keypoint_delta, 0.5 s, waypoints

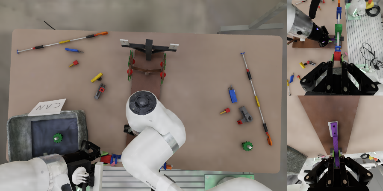R -24 783 -142, -3 92 -40, 100 0 -9, 16. L -146 631 -191, 48 87 -7, -11 -2 -99, 26. Camera 852, -2 100 2, 100 2 0

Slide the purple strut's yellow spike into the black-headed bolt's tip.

R497500500513500499488500502 L500500500502501522498500478
